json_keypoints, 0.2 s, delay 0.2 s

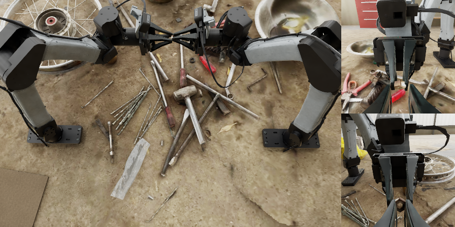R 292 -15 201, 1 100 -1, 100 -1 -2, 12. L 293 14 199, 1 -100 -2, -100 -1 0, 22. Camera -141 -11 767, 29 2 -96, 2 -100 -1
{"right": {"points": [290.9, -134.8, 202.8, 276.2, -14.7, 201.6, 308.2, -15.0, 201.1]}, "left": {"points": [291.7, 133.8, 201.3, 271.8, 13.6, 199.3, 314.2, 14.0, 199.2]}}

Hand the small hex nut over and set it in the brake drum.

{"right": {"points": [291.0, -134.9, 202.8, 279.2, -14.7, 201.6, 306.6, -15.2, 201.1]}, "left": {"points": [291.9, 133.7, 200.8, 280.0, 13.6, 198.4, 306.9, 13.9, 198.3]}}
